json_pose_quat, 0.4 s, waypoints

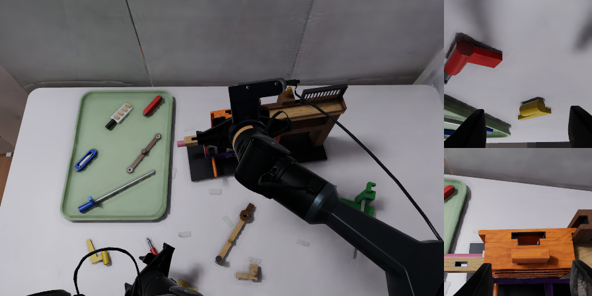R 397 -22 267, 70 10 -71, 15 -99 0, 51. L 137 193 52, 34 52 -78, -88 47 -7, 55. Camera 67 12 864, 41 -1 -91, -1 -100 0
{"right": {"position": [0.397, -0.022, 0.267], "rotation": [0.027, -0.921, -0.069, -0.382], "gripper": 0.051}, "left": {"position": [0.137, 0.193, 0.052], "rotation": [0.300, -0.497, 0.802, 0.141], "gripper": 0.055}}

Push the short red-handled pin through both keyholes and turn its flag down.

{"right": {"position": [0.397, -0.022, 0.266], "gripper": 0.050}, "left": {"position": [0.146, 0.162, 0.061], "rotation": [0.367, -0.262, 0.887, 0.099]}}
